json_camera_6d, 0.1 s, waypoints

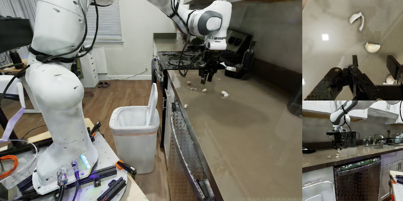R 289 -102 766, -1 87 50, 81 -29 52, 51. Camera 350, 0 -87 -49
{"arm": {"position": [0.289, -0.102, 0.766], "rotation": [-0.589, -0.406, 0.699, 0.808, -0.285, 0.515], "gripper": 0.051}}

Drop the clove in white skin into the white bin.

{"arm": {"position": [0.359, -0.087, 0.753], "rotation": [-0.579, -0.396, 0.713, 0.816, -0.278, 0.507], "gripper": 0.051}}
